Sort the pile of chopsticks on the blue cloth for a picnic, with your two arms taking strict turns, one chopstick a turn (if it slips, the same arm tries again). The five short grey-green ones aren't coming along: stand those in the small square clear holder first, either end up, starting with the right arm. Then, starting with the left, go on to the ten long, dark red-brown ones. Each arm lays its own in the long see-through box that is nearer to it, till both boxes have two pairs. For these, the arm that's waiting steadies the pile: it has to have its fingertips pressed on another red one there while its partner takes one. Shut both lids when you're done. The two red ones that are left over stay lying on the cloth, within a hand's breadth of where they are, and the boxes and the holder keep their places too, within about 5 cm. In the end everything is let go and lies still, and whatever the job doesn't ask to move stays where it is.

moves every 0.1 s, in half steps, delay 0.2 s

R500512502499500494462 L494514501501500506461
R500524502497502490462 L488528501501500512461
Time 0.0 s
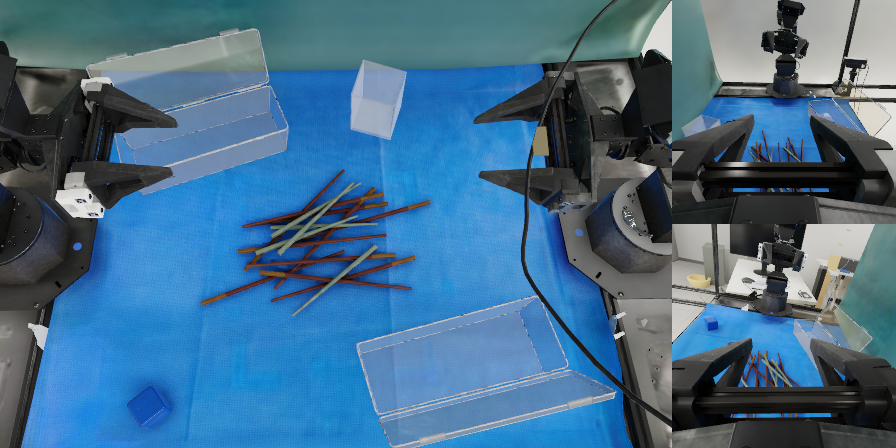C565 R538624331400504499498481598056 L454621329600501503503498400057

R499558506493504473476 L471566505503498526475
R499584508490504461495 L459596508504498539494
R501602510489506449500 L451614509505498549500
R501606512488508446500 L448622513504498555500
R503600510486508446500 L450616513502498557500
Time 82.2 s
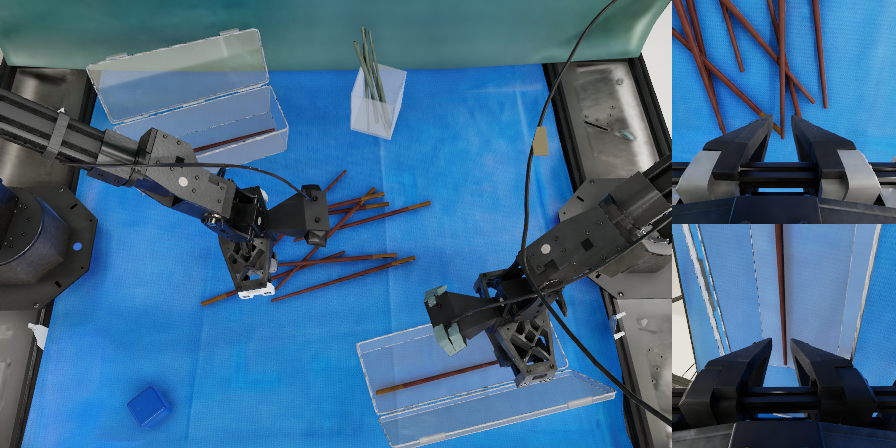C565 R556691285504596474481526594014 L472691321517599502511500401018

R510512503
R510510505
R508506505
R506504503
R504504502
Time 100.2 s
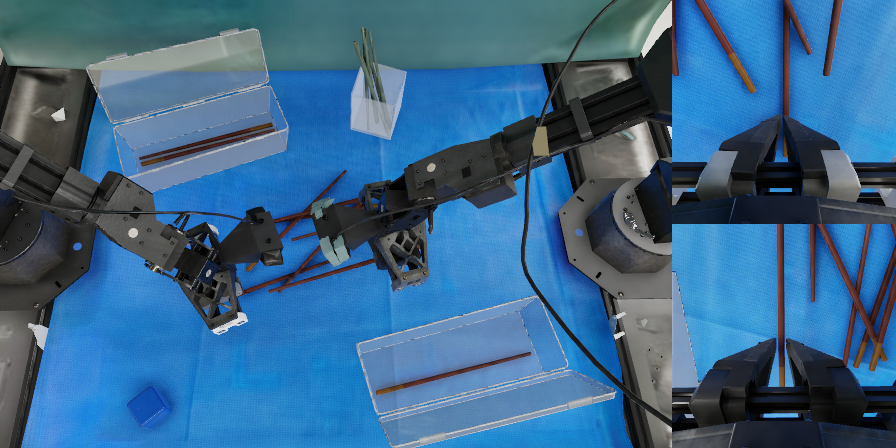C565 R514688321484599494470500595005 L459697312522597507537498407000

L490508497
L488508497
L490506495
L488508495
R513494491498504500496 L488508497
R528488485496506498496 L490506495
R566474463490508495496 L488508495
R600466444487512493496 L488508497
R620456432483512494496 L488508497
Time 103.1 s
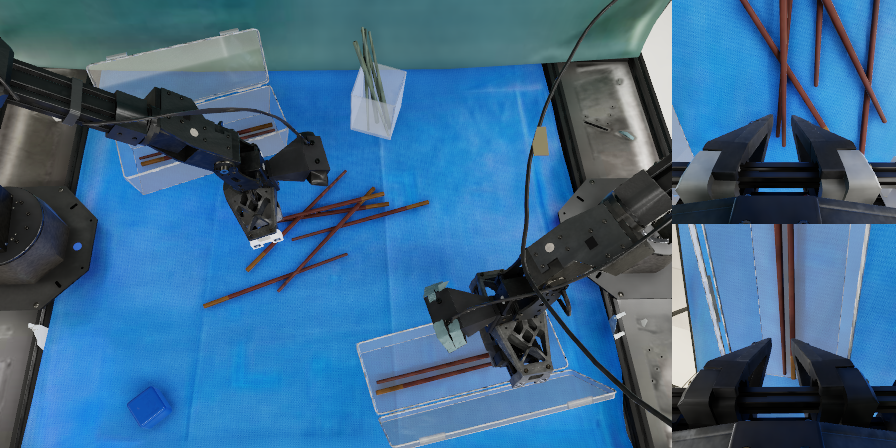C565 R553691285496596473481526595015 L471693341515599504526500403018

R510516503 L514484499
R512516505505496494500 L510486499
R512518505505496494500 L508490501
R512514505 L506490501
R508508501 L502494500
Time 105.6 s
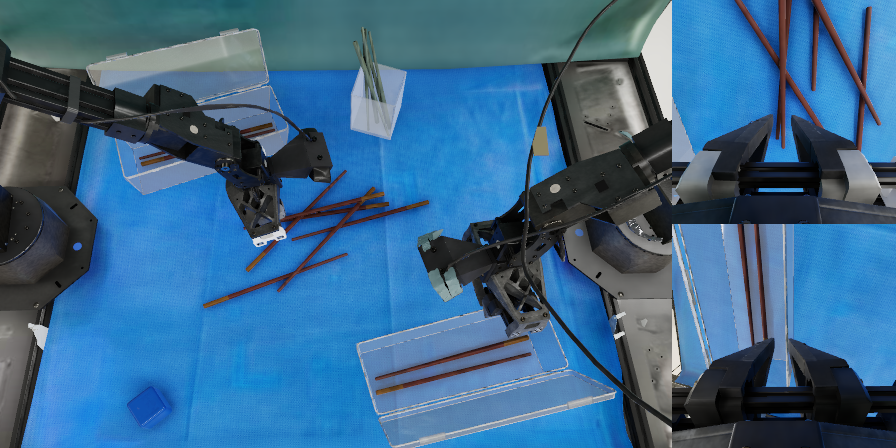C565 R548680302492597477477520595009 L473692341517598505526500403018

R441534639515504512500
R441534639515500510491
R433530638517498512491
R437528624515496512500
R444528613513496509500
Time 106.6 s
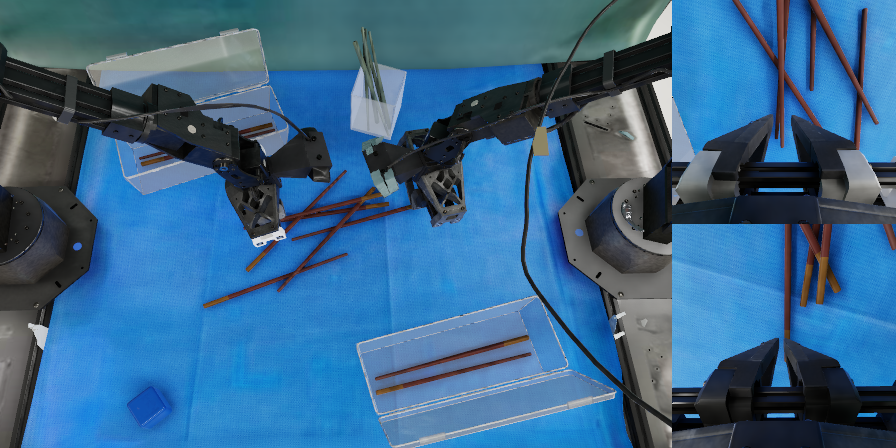C565 R530695347482598494470501595000 L473691341518598505525500403018

R499518512500506504500 L490540499
R503512512500506502500 L492544503499500506500
R505508509 L497538506499500506500
R509508509 L496528504499500506500
R509508509 L496518504
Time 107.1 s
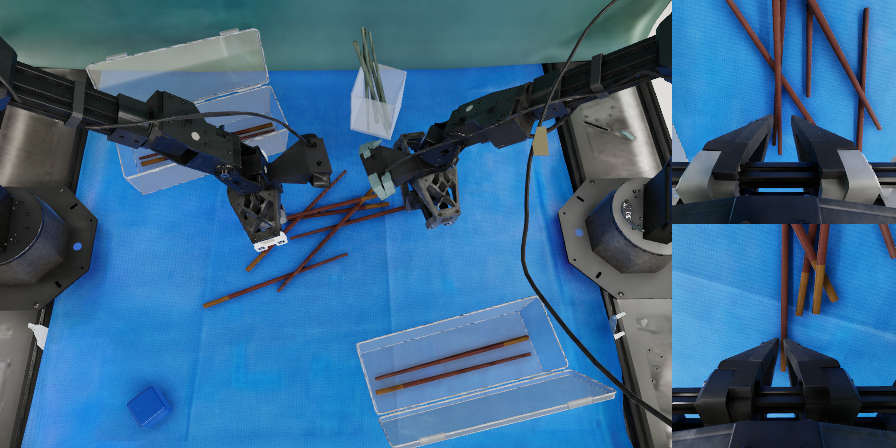C565 R528698348479598494470499595000 L474694340519598505525500403018

R507508509 L495512506
R507508509 L495512506
R509508507 L495512506
R509508507 L498508504
R509508509 L500504504
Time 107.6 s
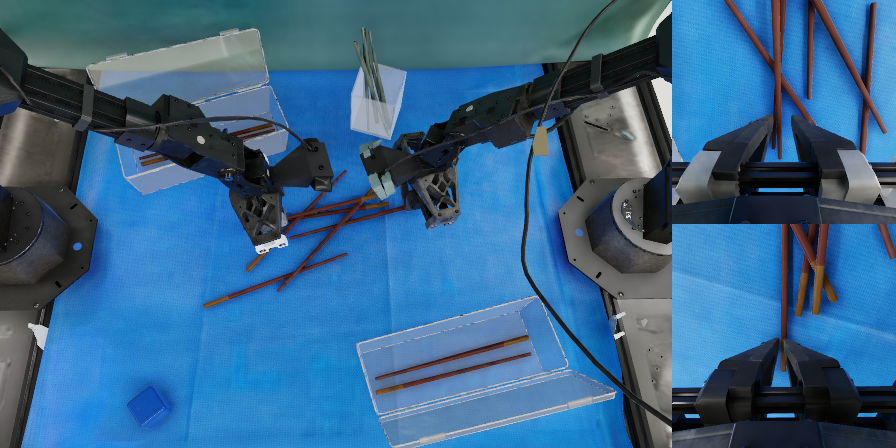C565 R528698348479598494470499595000 L474696340518598504525500403018

R507506509 L498502504
R509506509
R509508507
R509508509
R509508507
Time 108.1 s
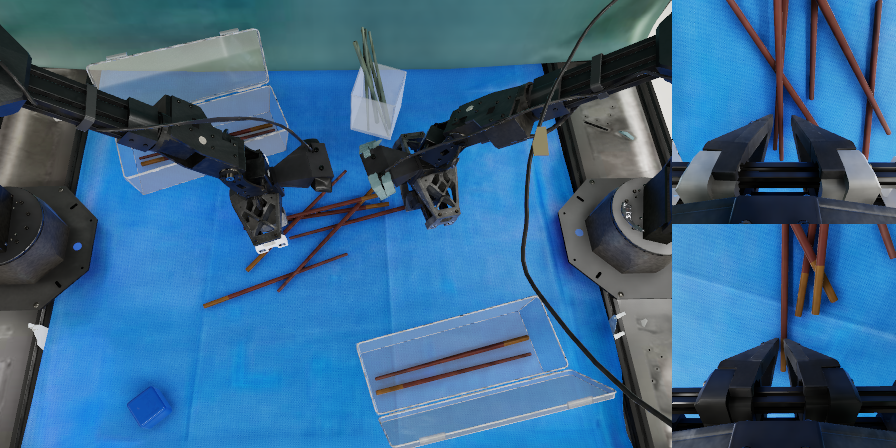C565 R528698348479598494470499595000 L473697341517598504525500403018

R509508509
R509508507 L500500498500500500482
R509506509 L500500500500500500482
R509508509 L500500500500500500494
R507508509
R507508509
R509508509
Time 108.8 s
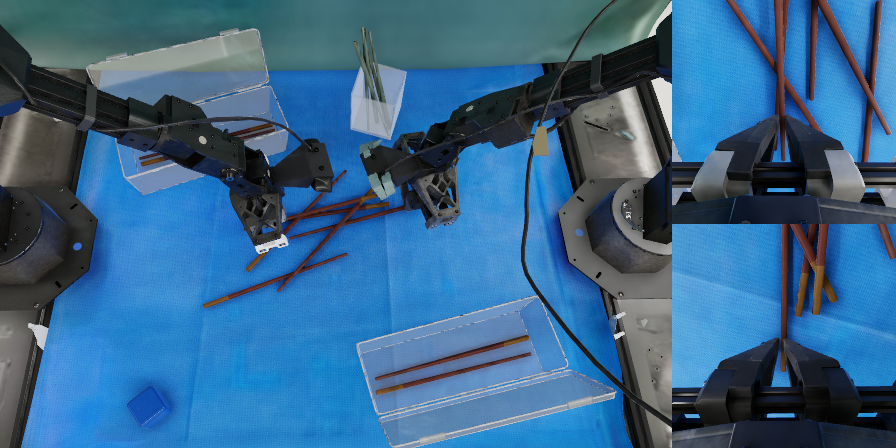C565 R528698348479598494470499595000 L473697341517598504525500403004

R509508509 L498496500
R509508507 L500490500
R511508507 L498472500
R511508507 L500454500
R509508507 L504438500
R509508509 L506434501
R509508509 L506450501
R509508509 L506468501
R509508509 L506480501
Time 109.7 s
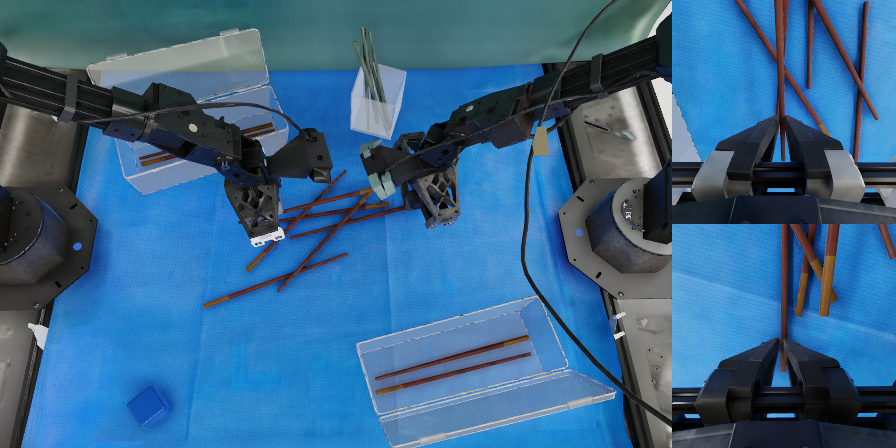C565 R528698348479598494470499595000 L472689341515599504525500403004

R509508509 L506484501
R509508507 L506486501
R509508507 L506486501
R509508509 L506486501
R509508507 L506486501
R509508507 L504490500
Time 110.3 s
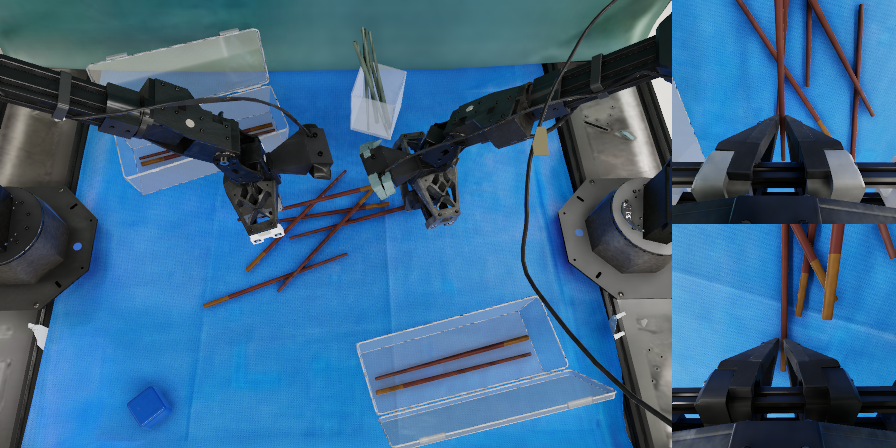C565 R528698348479598494470499595000 L472688341516599504525500403004

R509508507 L504494500
R509508507
R509508509
R507508507
R509508509
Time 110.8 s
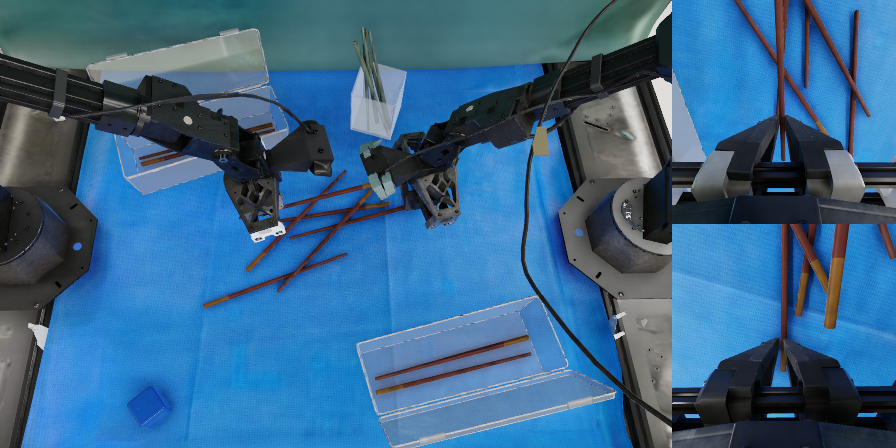C565 R528698348478597494470499595000 L473686341517598504525500403004

R509508507
R509506509
R509508509 L483494506502502502497
R509508509 L468488513504504502497
R509508507 L429476527510506505497
R509508509 L393472539513508509497
R509508507 L372464549517508510497
R509508509 L364464550519506510497
R509508509 L358472553519502510497
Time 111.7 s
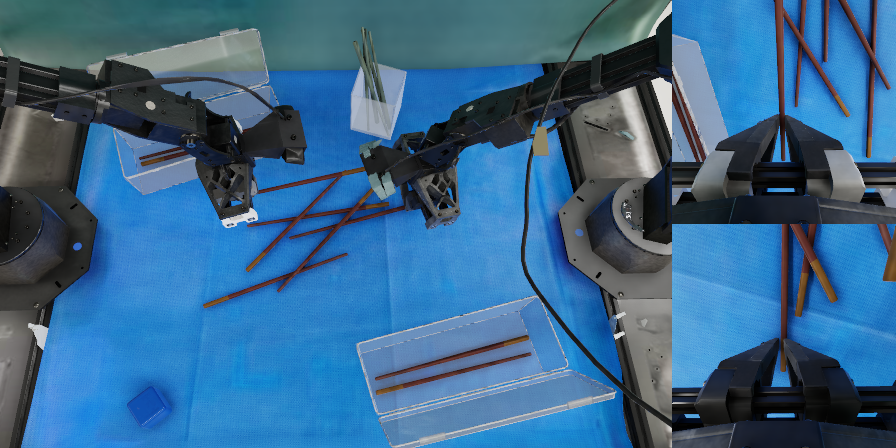C565 R528698348478597494470499595000 L462679346517598510521506402004

R509508507 L355478555519498510497
R509502507 L369498575514488518497
R509496507 L386516591511480525497
R505484507498504496518 L413528583505478527497
R501474506501504494518 L433532567501482526497
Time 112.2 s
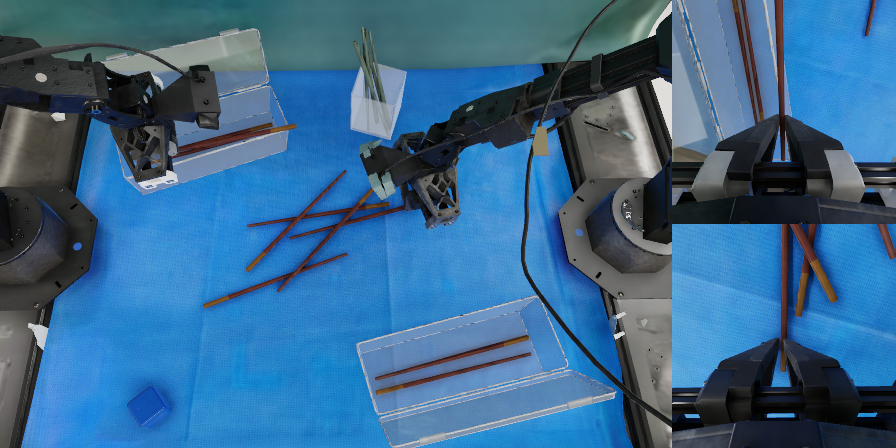C565 R528698348479598494470499595000 L435671361512596524522521405004

R495474508501504494513 L460546536498490520497
R483472508502504498500 L480556516499496514497
R479474508 L492570501497500508497
R481478506 L490584495497500506497
R483482504 L489586493495500506497
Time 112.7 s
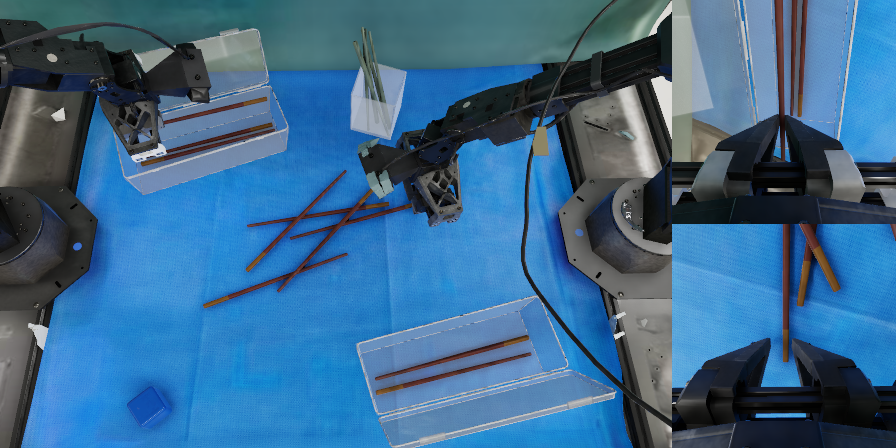C565 R530697348486599494471501596018 L425677373499596528529527408004

R483482504501502506500 L488582495495500506497
R483482504501502506500 L487562493495500506497
R483482504501502506500 L485544490495498506497
R487484505 L489528493495498508514
R492490501 L493522493495498508511
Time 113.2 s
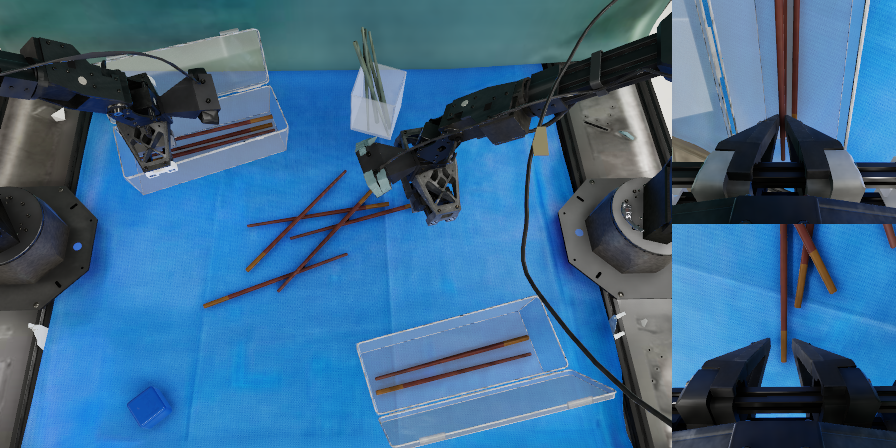C565 R529696348485599495471501596018 L426689374499596528528527408004

R496494500 L493520493495498506507
L494514495495498506500
L496514496
L494512495
L492514495
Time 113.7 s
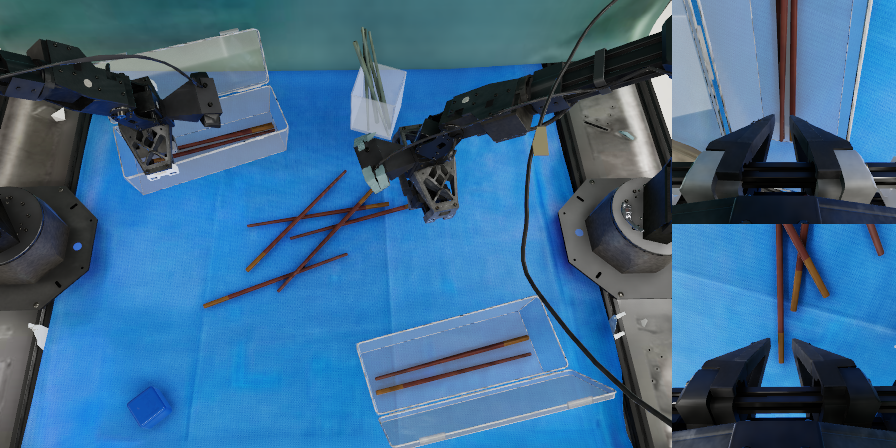C565 R528694349483598495471500596018 L426691374498596527528527408014

L494512495
L494510495
L496506498
L498504498
hold
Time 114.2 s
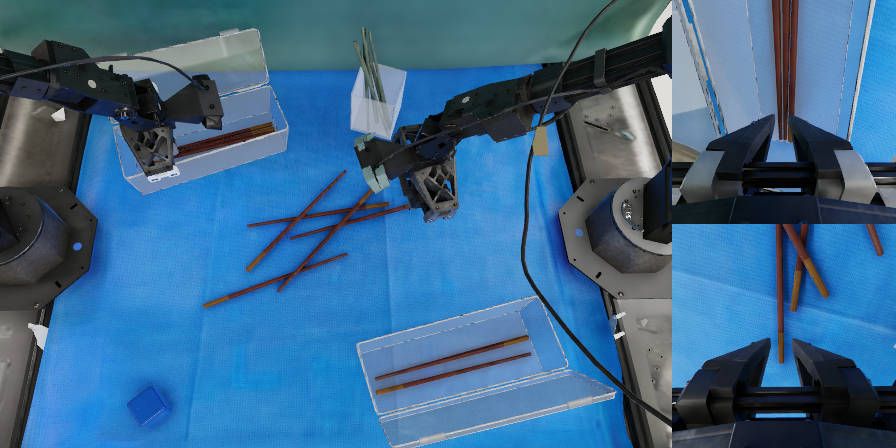C565 R528694349483598495471500596018 L425692374496596526528526408014

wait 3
L500486498
L500472496502500500500
L503440494
L511412491
L523414472501506494500
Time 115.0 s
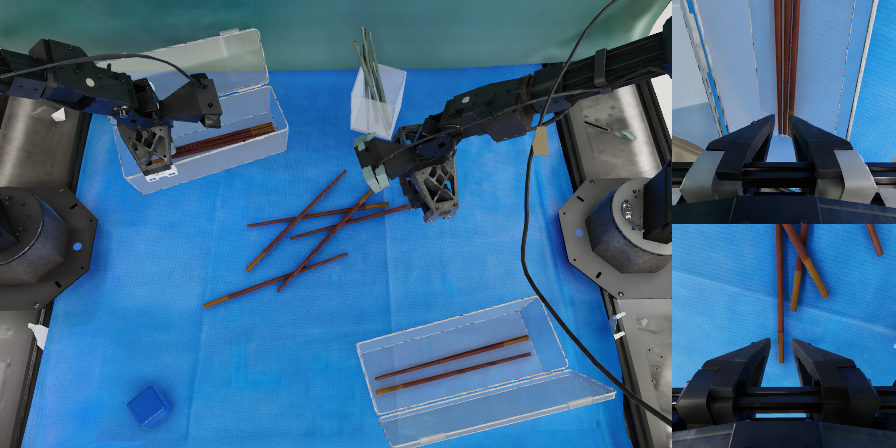C565 R528694349483598495471500596018 L424690373494597526530526408014

L531432453499508490500
L549472419497510486495
L565500396496510481495
R496498500500498500500 L571524379494512483500
R494496501500494500500 L568534372492512485500
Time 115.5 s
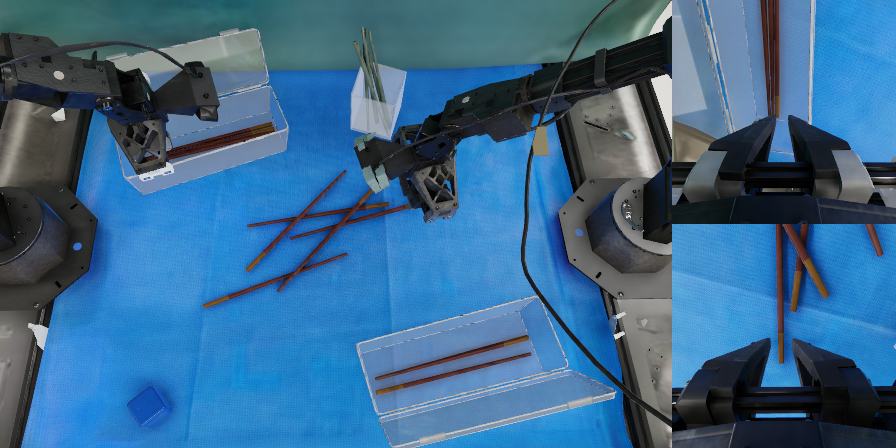C565 R528694349483598495471500596018 L431677363501597525530523407010

R479490506502480500500 L564540372489508489500
R467484511502468502500 L564540372487506489500
R459488512502456500500 L568538372485500488492
R454494515500452498500 L574534371485496486492
R456508519499452494500 L572534375485494486500
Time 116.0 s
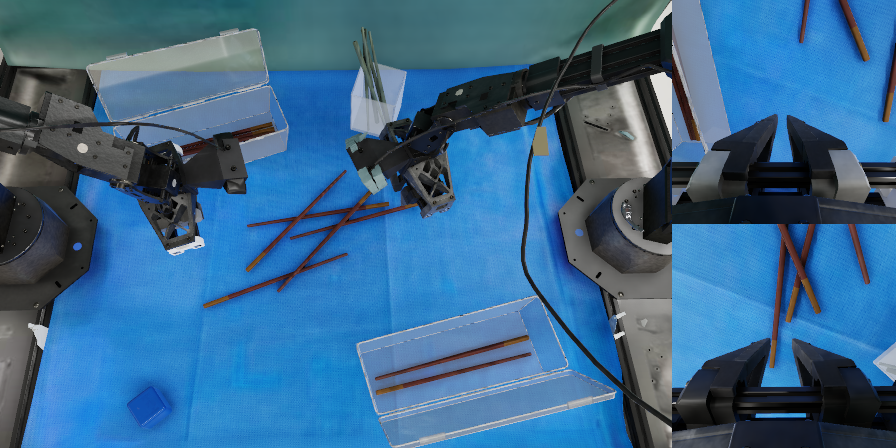C565 R523691349482598494457497590018 L445685336512598517529513405004

R453516523499454494500 L569534383485494488500
R464520520497462494500 L549528415491494493500
R472520517496472496500 L534522445494496495500
R487518513496488496500 L517520474
R497518510 L511522487
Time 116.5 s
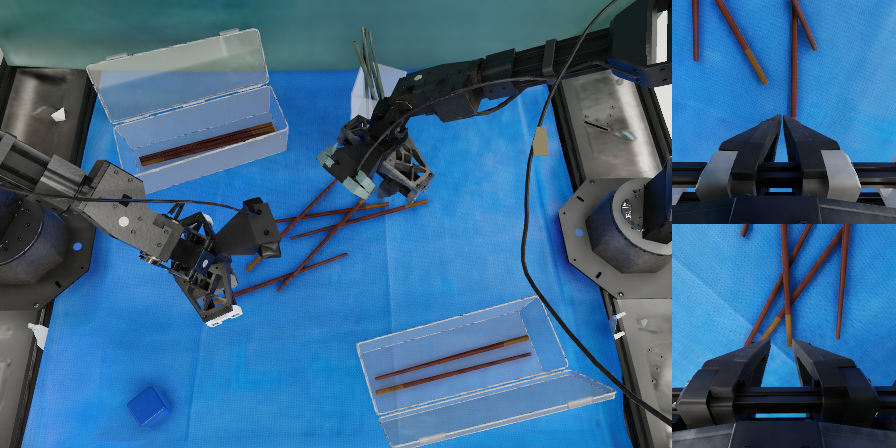C565 R512691352486598488426498567018 L458693312518598509537502407000

R503526508 L503524492
R503536508 L497526494
R503536508 L490520495
R505534509 L488514497
R507526509 L486510499
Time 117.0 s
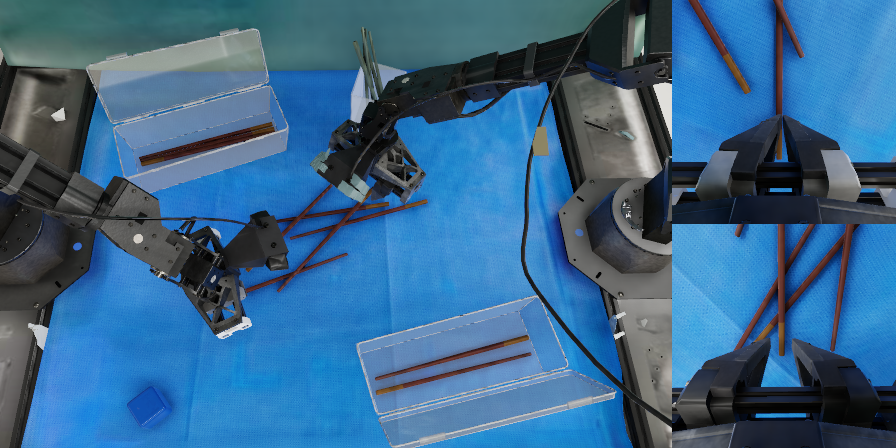C565 R510695352488598487423499564018 L460697310520598508538500407000

R507520509 L484510498
R509514509 L486510501
R509512509 L484510500
R507510509 L484510498
R509512507 L484510500
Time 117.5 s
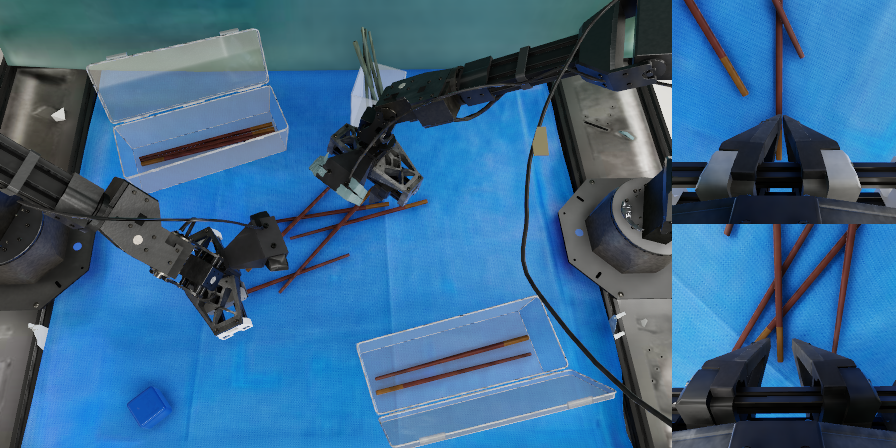C565 R510697352487598487423499564018 L461697310521597508538499407000

R508508505 L484510500
R506506505 L484510500
R504502500 L486510499
R502502500 L484510500
R504504498 L486508499
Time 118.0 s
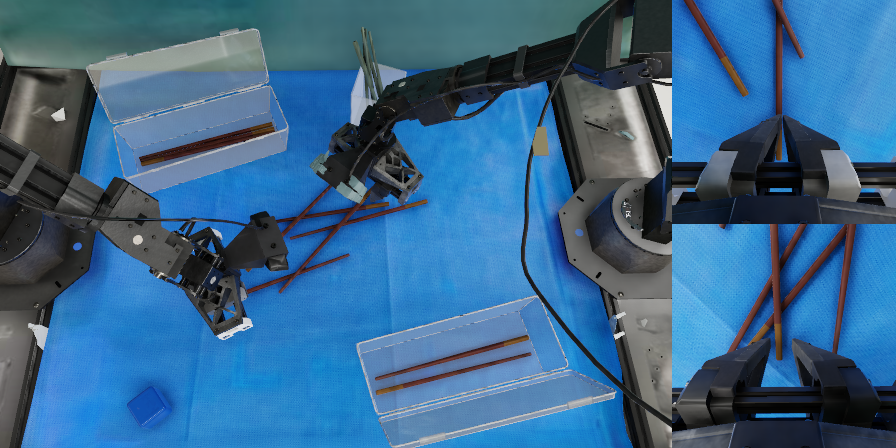C565 R511698353488598487424500565018 L461697310521597508538499407000

L484510500
L484510498
L486510499
L486510501
L484510498
R502502500500500500483 L486510501
R500500500500500500483 L484510498
R500500500500500500494 L484510500
L486510499
L486510499
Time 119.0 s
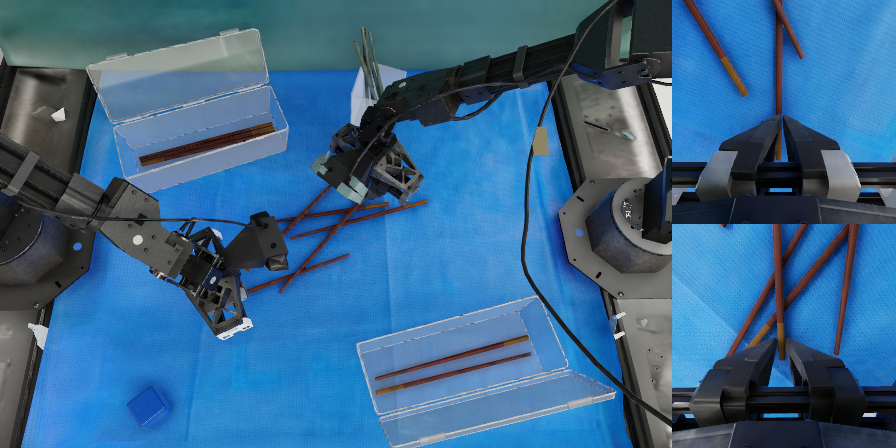C565 R511698353489598486424500565005 L461697310521597508538499407000

L484510500
R502494500 L484510498
R500490500 L486510501
R500470498 L486510501
R500454502 L486508499
R494438501 L486510501
R490430503501500506496 L484510498
R483440506503502506496 L484510500
R481454506503502506496 L484510498
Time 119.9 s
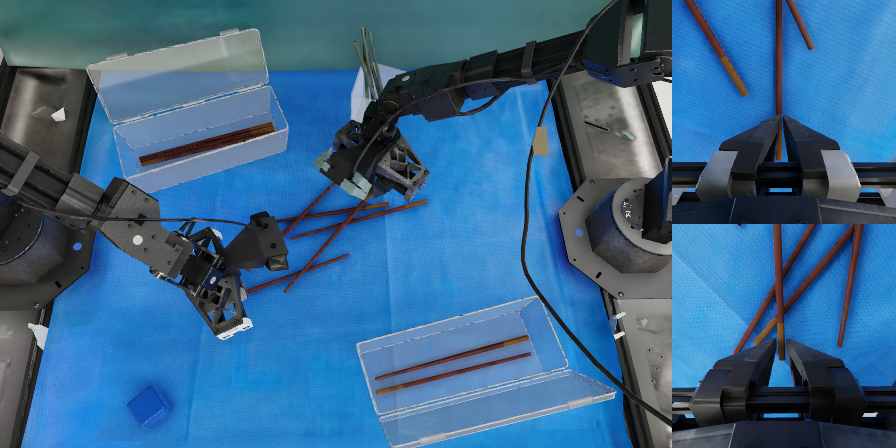C565 R513694353491599485424503564005 L461697310521597508538499407000

R483470504503502506496 L486510499
R483474504503500506496 L486510499
R484476502501500508496 L484510500
R484476502501500508496 L484510500
R484478502501500508496 L486510499
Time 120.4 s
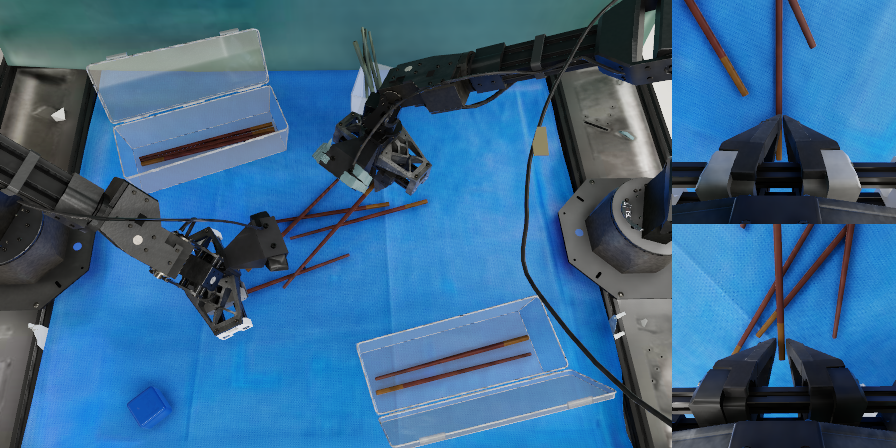C565 R513690353492599486424503565005 L461697310521597508538499407000

R486482503501500506496 L484510500
R492488501 L484510500
R496494500 L484510498
L484510500
L484510500
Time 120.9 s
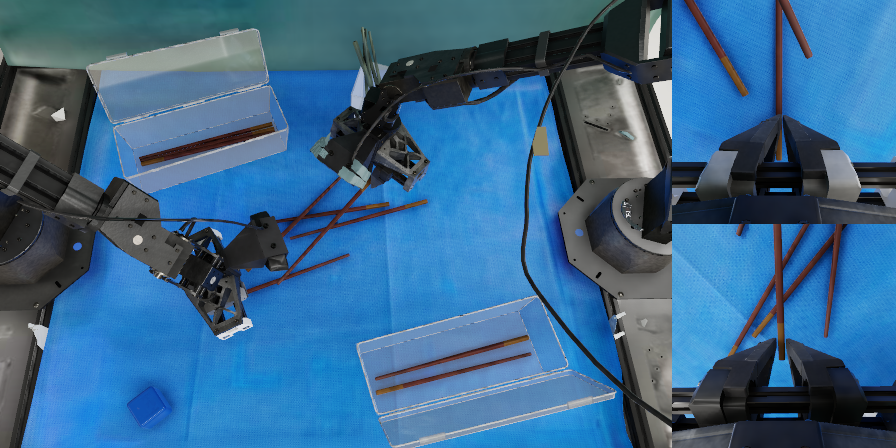C565 R511688353489598487424500565005 L461697310521597508538499407000

L486510499
L486510499
L486508499
L486508499
L486510499
L484510500
L484510500
L486510499
L486508499
L486510499
L484510500
R511496493500506498496 L486510499
R522492484498514496496 L484510498
R555484459495528491496 L486510499
R583482434493538487496 L484510500
R601476416492544485496 L484510500
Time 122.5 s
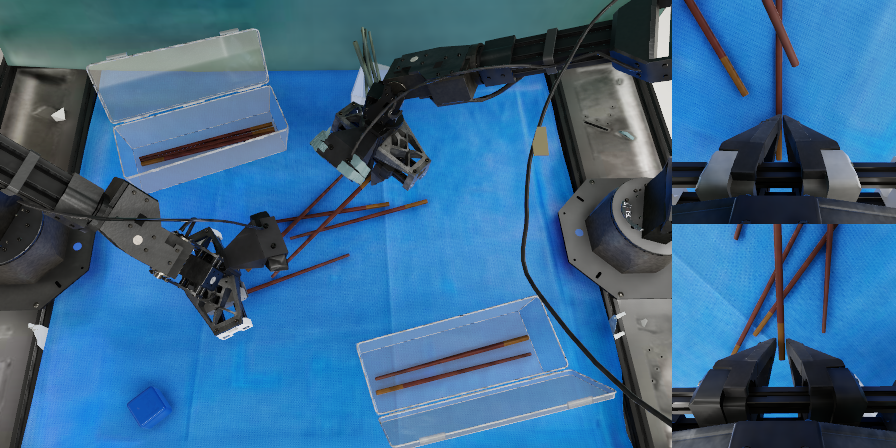C565 R512685353487598487429500570005 L461697310521597508538499407000

R610474409492548485496 L486510499
R618474408493548487496 L486510499
R622476408493546489496 L484510500
R620478406493540493496 L486502499
R620480408490536497496 L486496499
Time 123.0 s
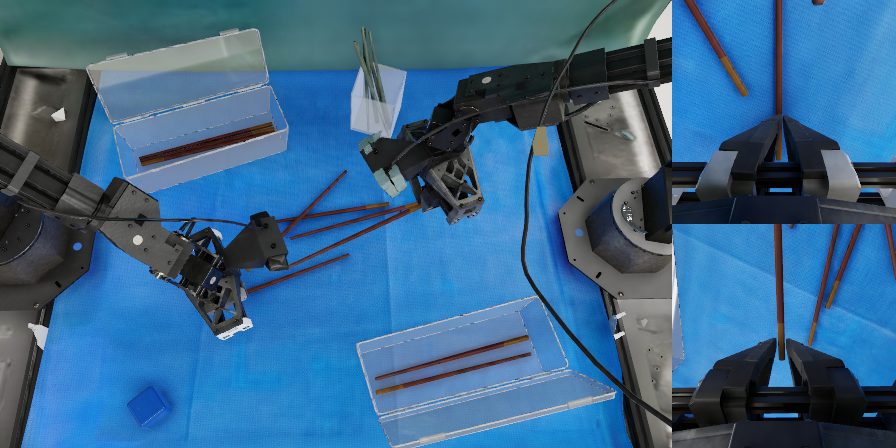C565 R532676336488598486461508592005 L461697310521597508537499407000

R615494400491522493496 L493480509500498502518
R608504391491512489496 L498468520500492500518
R593522379496498481496 L523458547498476498513
R580530374499490476496 L547454571497462494500
R568536389503486474496 L563468591496452496500
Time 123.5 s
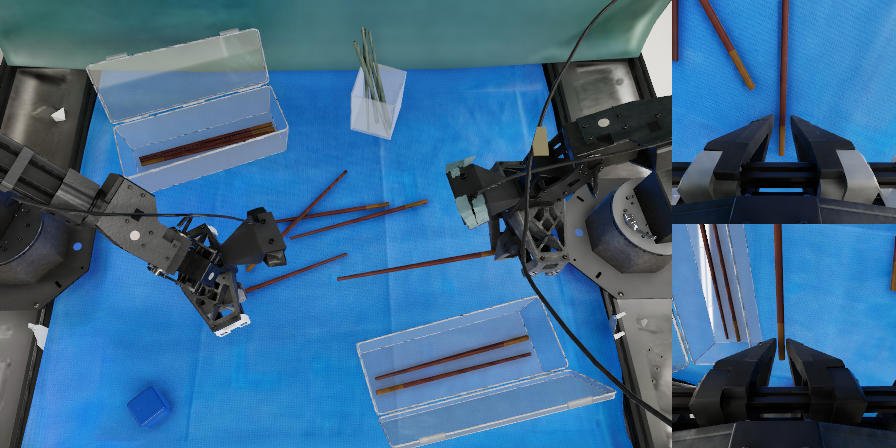C565 R554669313484597482484516597005 L460695312519598509541500409017

R558536406506490477496 L568484600498448500500
R534540441506494485496 L555502584498456504500
R517546468505496490496 L543512565499468506500
R505564490505500494496 L526508535500484504500
R506580499505500494496 L515502514500494502500
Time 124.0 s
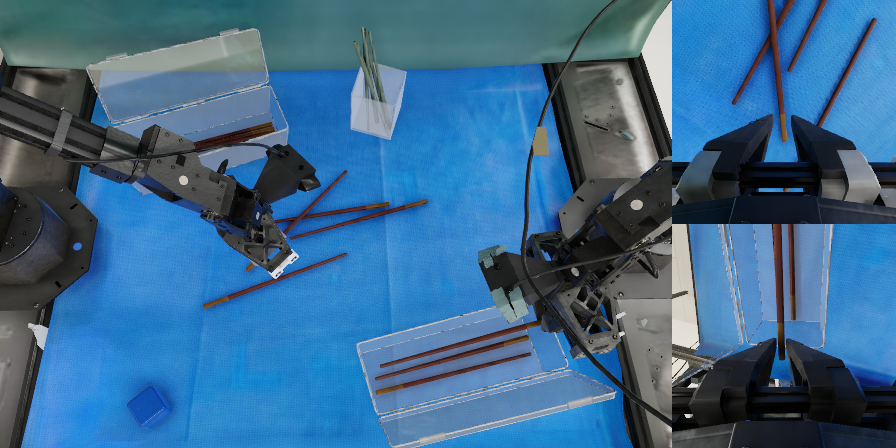C565 R566673292497598480480519596005 L471693330514598513570499428017

R514590503505498492496 L508494503
R516592504507498493496 L506494501
R515576506507498493496 L506494501
R517560508507496493496 L506492503
R513542509507496493514 L504494502
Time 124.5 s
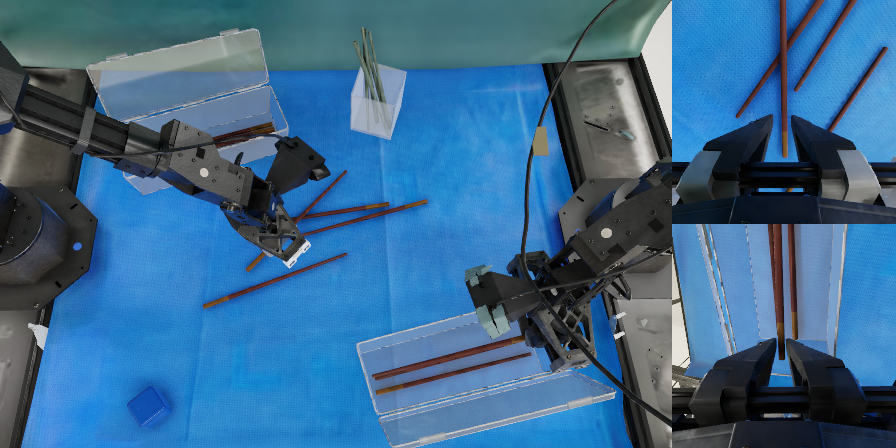C565 R564685290496598479481519596005 L473694333511599513573501432017

R511532509507498491510 L502494500
R511526509507498493507 L502496500
R511522509507498493500 L504496500
R509520507507498495500
R509518507505498494500 L502496500
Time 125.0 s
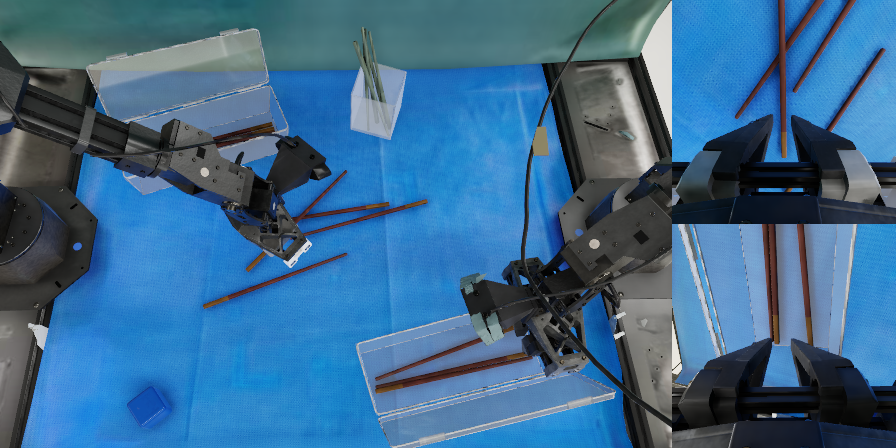C565 R564689290497598480481519596015 L473694333511599513573501432017

R509520507505498494500
R507518507505498494500
R508514505504498496500
R508508505
R506506505
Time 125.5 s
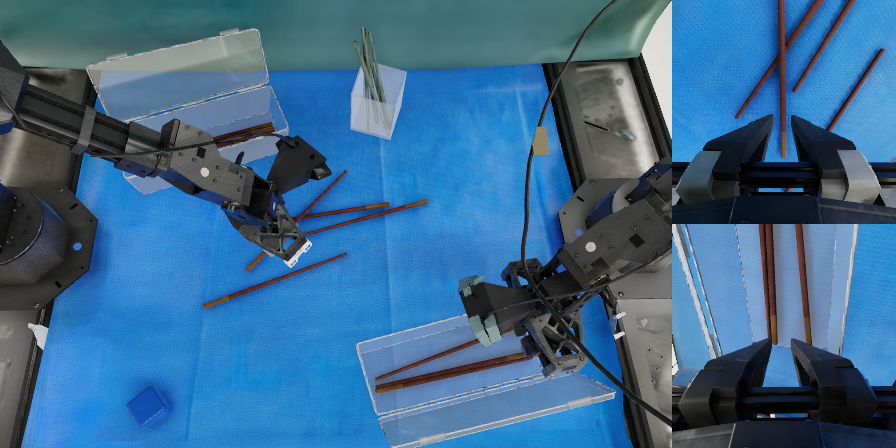C565 R565691290498598481481518596015 L474694333511599513573501432017

R506506503
R504502502
R506502503
R504502502
hold
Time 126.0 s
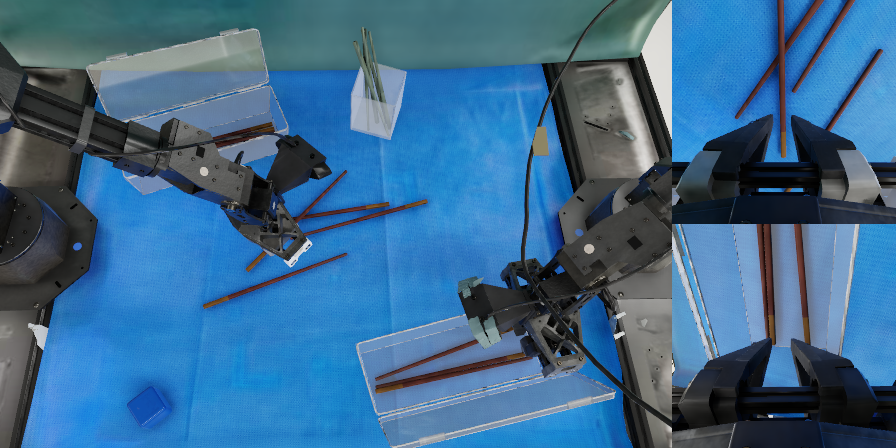C565 R565691290499598482480517596015 L474693333512598513573500432017

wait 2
R500486502
R500474504
R493440507
R487414509
R464420532497504508495
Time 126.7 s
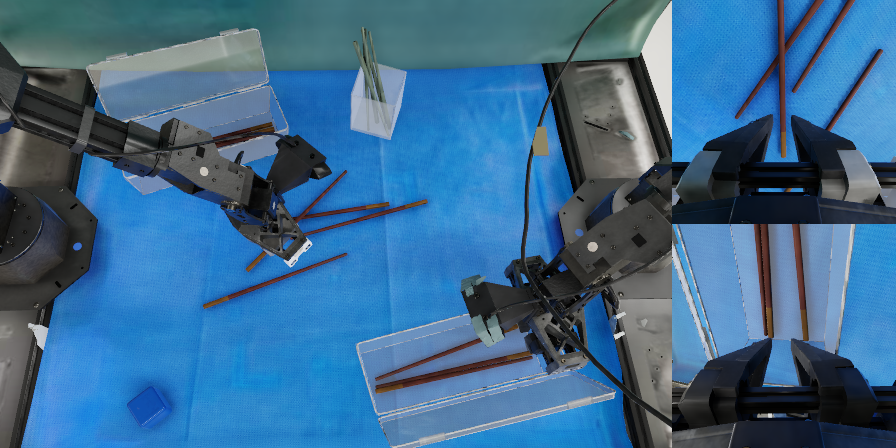C565 R567690291501599484480516597015 L474693333512598513573500432017

R448442555497508510495
R427478587499510512500
R413502603501512514500
R407518615504510517500
R405524619505508515500
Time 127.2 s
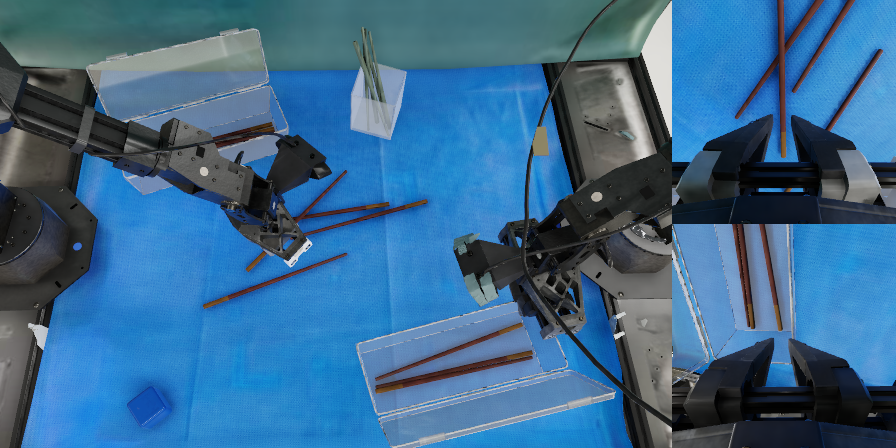C565 R560680303497599484481515597010 L474693333512598513573500432017

R407526619506502515500
R405526623508500515500
R405526623510496517490
R404526627510492517490
R413522616510490517500
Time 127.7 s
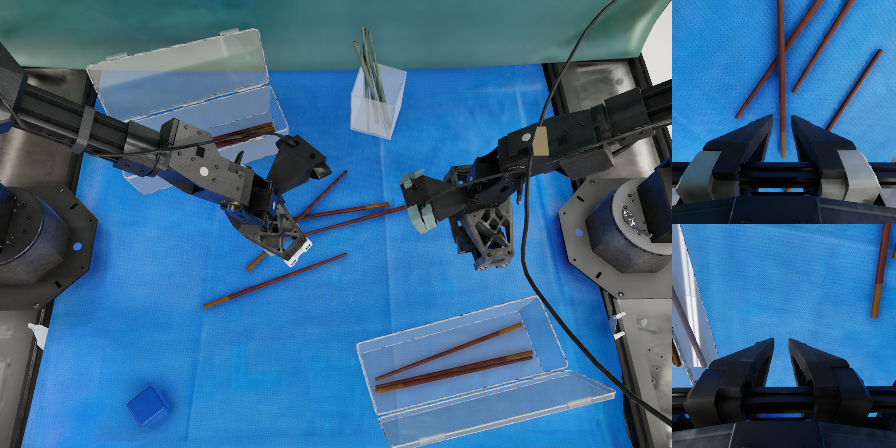C565 R543687328489599488480509598006 L474693333512598513573500432017

R423520602510490515500
R445516567507494511500
R462510538505498509500
R478512520503500506500 L492506499
R485518512501502506500 L486512501
